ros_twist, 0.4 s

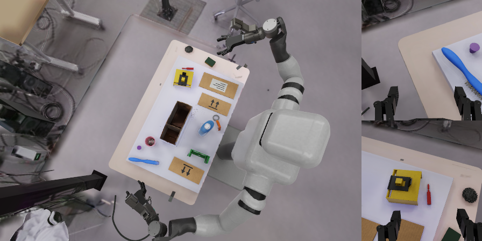R 367 -428 299, 75 32 -57, 38 -93 -2, 72. L 472 439 174, 77 -30 -57, -38 -92 -3, 72. Camera 313 192 1240, 8 -17 -98, -91 -42 0

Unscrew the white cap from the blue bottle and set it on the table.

right_twist: {linear: {x: -0.032, y: 0.068, z: -0.042}, angular: {x: 0.03, y: -0.06, z: 0.16}}
right_gripper: {position: 0.072}
left_twist: {linear: {x: -0.016, y: -0.085, z: 0.026}, angular: {x: 0.10, y: 0.14, z: -0.25}}
left_gripper: {position: 0.056}
